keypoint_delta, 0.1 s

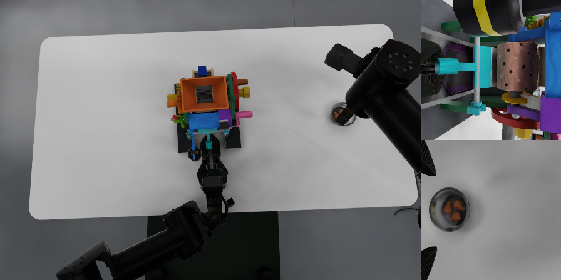R 401 810 227, 10 99 -10, 65 1 76, 95. L -11 853 155, -7 29 95, 100 0 8, 0. Camera 867, -1 99 17, 100 1 0

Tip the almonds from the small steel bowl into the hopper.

R500503499502500504496500497 L498500503502500500493500499
